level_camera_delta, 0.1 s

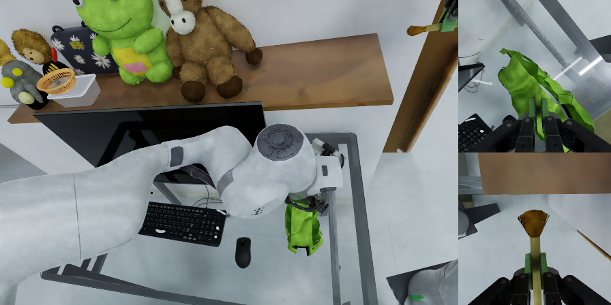R 374 388 545, -11 99 2, 13 -1 99, 12. L 44 659 300, 13 98 15, 67 3 -74, 9. Camera 910, -19 79 59, 97 24 0

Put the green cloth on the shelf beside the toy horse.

R500500500500500500488 L509477511504502495491
